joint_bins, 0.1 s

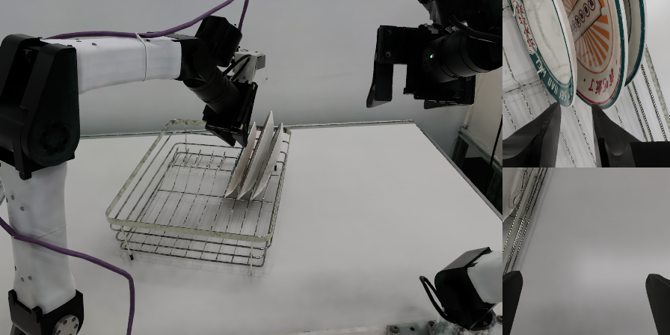R joints 31 48 74 -59 22 24, 212 -235 338, 86 6 -51, 1 -99 -10, 89. L joints -39 101 89 -34 2 -5, 358 8 199, 52 -45 -73, -58 -81 8, 22. Camera -398 68 620, 83 -9 -54, -11 -99 1

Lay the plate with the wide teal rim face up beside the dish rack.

128 128 128 128 128 128 255 128 133 128 133 128 128 66
